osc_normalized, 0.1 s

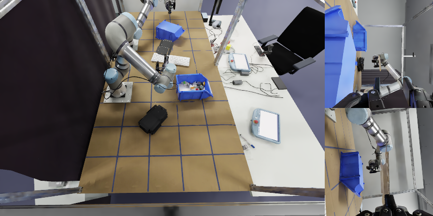R 452 -184 270, -5 100 7, 10 -6 99, 1. L 537 697 233, 15 -99 8, 4 8 100, 35. Camera 421 -1131 1018, 0 49 -87, 100 -1 -1

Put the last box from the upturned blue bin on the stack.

[0.001, 0.002, 0.000, 0.000, 0.000, 0.000, 1.00, 0.000, 0.000, 0.000, 0.000, 0.000, 0.000, 0.19]
